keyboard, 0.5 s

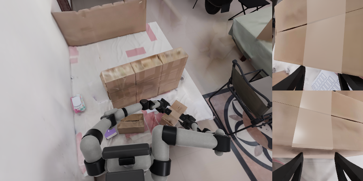R 327 1114 446, -41 62 67, 62 -35 70, 49. L 229 1110 535, 70 71 6, -53 58 -62, 49. Camera 1228, -2 84 54, 100 2 0

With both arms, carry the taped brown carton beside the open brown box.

R> a6 r20 w5 i1 q1 j1 L> d7 r21 s6 e1 l1
